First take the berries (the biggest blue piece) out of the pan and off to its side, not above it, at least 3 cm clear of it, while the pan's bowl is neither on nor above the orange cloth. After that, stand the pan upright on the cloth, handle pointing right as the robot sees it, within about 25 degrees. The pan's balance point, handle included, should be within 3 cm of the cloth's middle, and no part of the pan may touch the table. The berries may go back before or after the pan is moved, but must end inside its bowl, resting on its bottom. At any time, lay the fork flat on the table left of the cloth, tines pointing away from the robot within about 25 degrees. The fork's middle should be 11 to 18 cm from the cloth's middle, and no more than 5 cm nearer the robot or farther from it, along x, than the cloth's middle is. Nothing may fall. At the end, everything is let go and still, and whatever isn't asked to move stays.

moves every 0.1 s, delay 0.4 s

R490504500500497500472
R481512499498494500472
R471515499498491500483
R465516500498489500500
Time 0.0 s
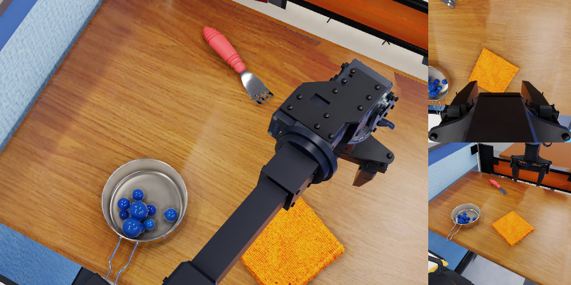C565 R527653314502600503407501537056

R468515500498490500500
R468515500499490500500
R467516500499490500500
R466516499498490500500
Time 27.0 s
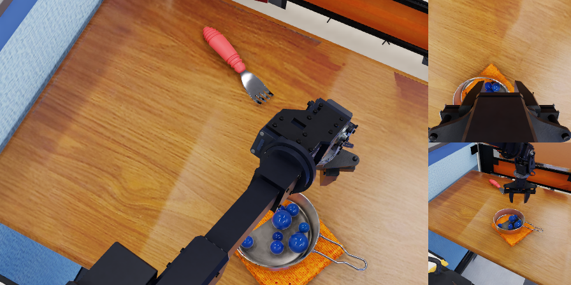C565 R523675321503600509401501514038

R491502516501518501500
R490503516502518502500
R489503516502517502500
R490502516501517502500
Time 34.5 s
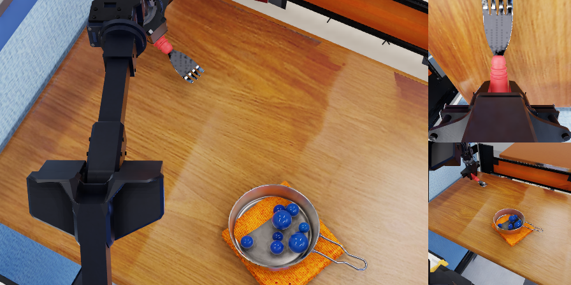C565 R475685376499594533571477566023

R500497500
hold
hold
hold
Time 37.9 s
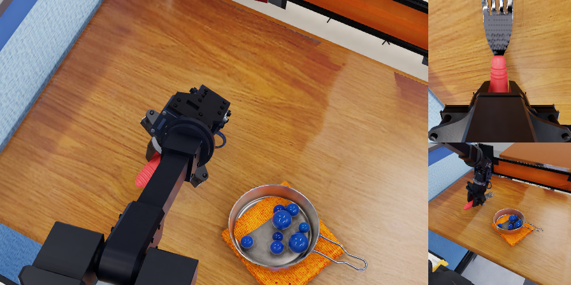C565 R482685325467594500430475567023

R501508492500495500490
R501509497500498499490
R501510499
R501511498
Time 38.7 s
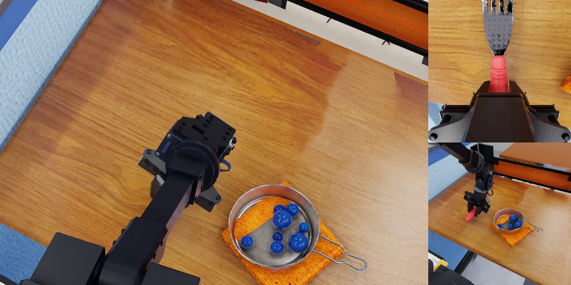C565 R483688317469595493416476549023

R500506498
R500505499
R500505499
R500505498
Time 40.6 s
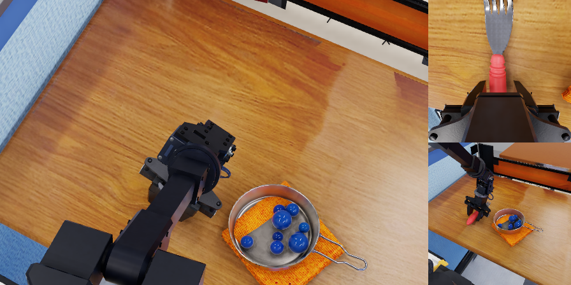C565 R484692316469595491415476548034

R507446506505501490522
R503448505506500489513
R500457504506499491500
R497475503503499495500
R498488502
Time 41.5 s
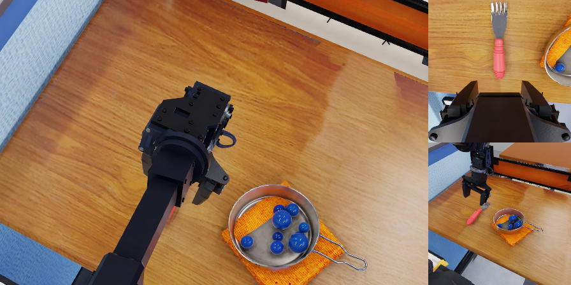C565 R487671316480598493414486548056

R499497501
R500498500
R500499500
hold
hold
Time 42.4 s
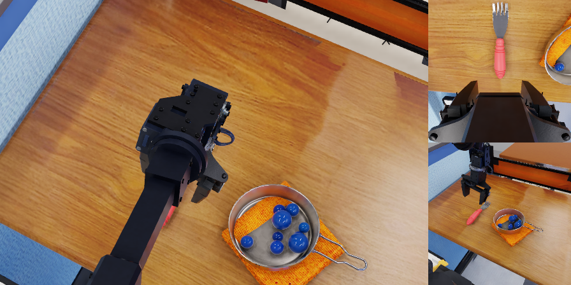C565 R486670316480598493413486548056

hold
hold
hold
hold
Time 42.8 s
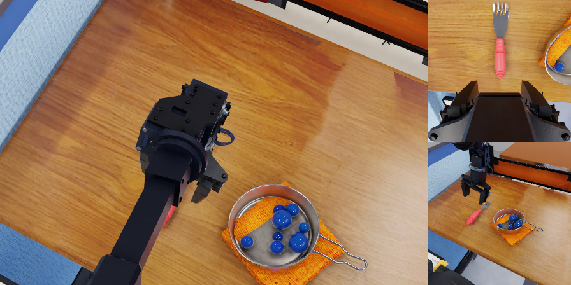C565 R486670316480598493413486548056

hold
hold
hold
hold
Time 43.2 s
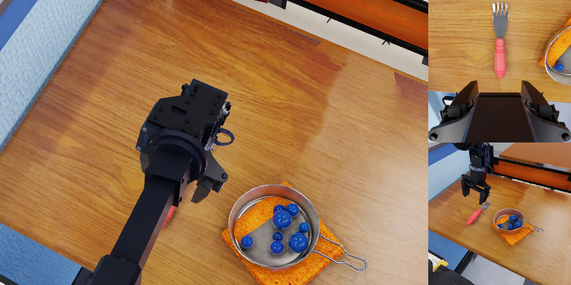C565 R486670316480598493413486548056

done
